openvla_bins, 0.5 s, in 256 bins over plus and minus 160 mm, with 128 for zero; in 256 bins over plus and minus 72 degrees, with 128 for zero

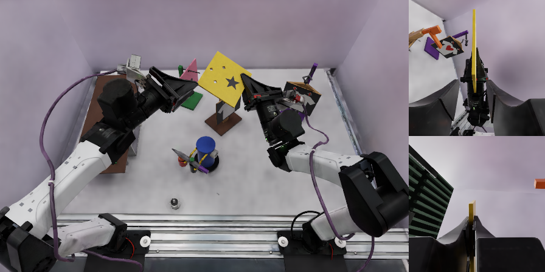R 118 -168 694, -26 -94 21, -29 28 91, 5. L -38 -129 634, 65 -64 41, 28 -30 -91, 38. Camera 827, -3 -54 -84

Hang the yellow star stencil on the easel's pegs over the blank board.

127 128 128 128 128 127 0 139 117 134 129 128 128 111
